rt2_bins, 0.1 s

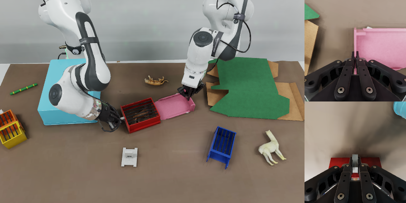R 525 -133 26, -19 53 -83, -94 -33 1, 13. L 412 183 35, 1 0 -100, 33 -94 0, 5. Camera 1052 -30 889, -59 4 -81, 4 100 2

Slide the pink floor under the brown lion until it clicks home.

0 128 128 128 128 128 128 255 128 128 128 128 128 128 197
